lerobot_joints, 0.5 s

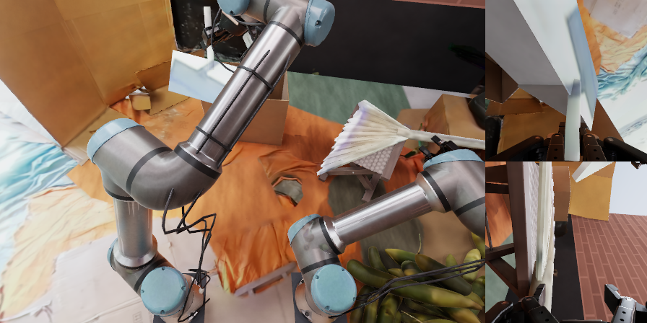R joints 15 -32 62 -15 -21 -107, 521 -683 310, 81 58 10, -10 -2 99, 77. L joints 50 -69 44 -48 -49 -87, 614 107 696, 25 64 -73, -69 64 33, 19. Camera -105 2 1239, 51 1 -86, -1 -100 -2
{"right_j1.pos": 15.0, "right_j2.pos": -31.5, "right_j3.pos": 61.8, "right_j4.pos": -14.9, "right_j5.pos": -21.2, "right_j6.pos": -106.8, "right_grip.pos": 88, "left_j1.pos": 49.7, "left_j2.pos": -68.9, "left_j3.pos": 43.6, "left_j4.pos": -47.8, "left_j5.pos": -49.5, "left_j6.pos": -86.5, "left_grip.pos": 22}

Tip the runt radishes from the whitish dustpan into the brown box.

{"right_j1.pos": 15.0, "right_j2.pos": -31.5, "right_j3.pos": 61.8, "right_j4.pos": -14.9, "right_j5.pos": -21.2, "right_j6.pos": -106.8, "right_grip.pos": 87, "left_j1.pos": 50.1, "left_j2.pos": -65.9, "left_j3.pos": 38.5, "left_j4.pos": -44.2, "left_j5.pos": -50.0, "left_j6.pos": -86.3, "left_grip.pos": 0}
